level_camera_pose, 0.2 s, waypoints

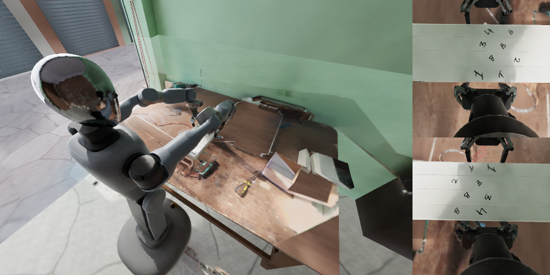R 98 857 882, -18 98 11, 53 0 85, 102. L -72 859 991, 17 98 -11, -54 0 -84, 103. Camera 874, 0 72 70, 100 0 0
R524714471482598511553500585102 L482715498517598489446500416103

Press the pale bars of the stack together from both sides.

R524714471482598511553500585103 L483715497518598489446501416103
